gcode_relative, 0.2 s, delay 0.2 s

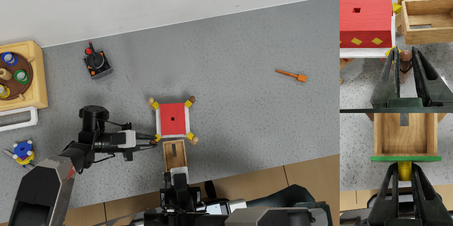R 177 9 100, 64 -5 -77, -9 -100 -2, 14. L 290 62 101, -14 -93 -34, -99 15 0, 14. Camera 199 27 902, 20 -4 -98, -20 -98 0

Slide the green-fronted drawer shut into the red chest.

T1 G91 G1 X4.6 Y-0.9 Z0.2 A-0.1 B-0.1 C0.1 S0.0
T2 G91 G1 X0.0 Y0.0 Z0.0 A0.0 B0.0 C0.0 S0.0
